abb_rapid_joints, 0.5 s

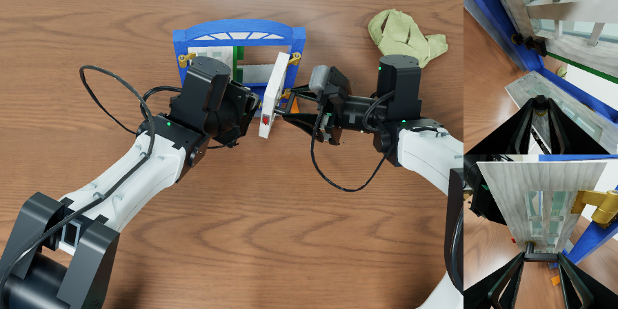R joints 5 109 56 12 -59 -38, 406 -73 136, 31 89 -34, 94 -33 1, 47. L joints -27 101 62 -2 15 -95, 409 3 138, 54 -54 -65, 65 -23 73, 19. Camera 34 36 901, 34 0 -94, 0 -100 0
T_ROB_R: MoveAbsJ [5.3,108.6,55.6,11.7,-59.3,-37.6], vmax, fine, tool0;
T_ROB_R: g_MoveTo 47.0;
T_ROB_L: MoveAbsJ [-27.3,101.3,61.7,-2.1,14.6,-95.0], vmax, fine, tool0;
T_ROB_L: g_MoveTo 19.1;

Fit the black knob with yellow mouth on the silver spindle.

T_ROB_R: MoveAbsJ [6.2,108.6,55.8,12.8,-59.7,-37.5], vmax, fine, tool0;
T_ROB_R: g_MoveTo 3.0;
T_ROB_L: MoveAbsJ [-28.8,101.3,62.2,-2.3,15.9,-95.3], vmax, fine, tool0;
T_ROB_L: g_MoveTo 0.0;
